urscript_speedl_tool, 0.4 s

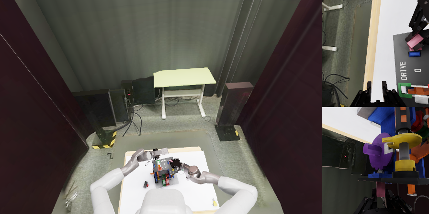R 46 1184 532, -62 51 59, -68 1 -73, 14. L -57 1160 588, 38 81 45, 19 40 -90, 21. Camera 1386, -2 71 71, 100 3 0

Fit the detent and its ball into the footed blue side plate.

speedl(in_tool([0.001, 0.001, 0.000, 0.82, 0.00, 0.50]), a=5) # right
rq_move(255) # right
speedl(in_tool([0.000, 0.000, 0.000, 0.00, 0.00, 0.00]), a=5) # left
rq_move(181) # left
